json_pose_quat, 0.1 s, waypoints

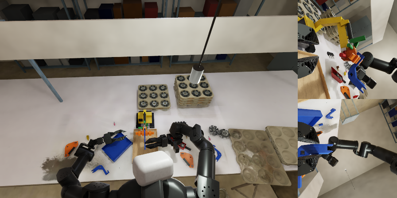R 373 16 213, -21 97 11, 42 -1 91, 24. L 479 180 192, 28 -96 -7, -85 -21 -48, 25. Camera -57 16 1258, 64 -3 -77, -5 -100 0
{"right": {"position": [0.373, 0.016, 0.213], "rotation": [0.234, -0.069, -0.664, -0.707], "gripper": 0.024}, "left": {"position": [0.479, 0.180, 0.192], "rotation": [0.259, 0.459, -0.572, 0.629], "gripper": 0.025}}

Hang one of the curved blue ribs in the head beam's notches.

{"right": {"position": [0.371, 0.014, 0.205], "rotation": [0.228, -0.070, -0.666, -0.707], "gripper": 0.000}, "left": {"position": [0.479, 0.181, 0.192], "rotation": [0.257, 0.459, -0.571, 0.630], "gripper": 0.024}}
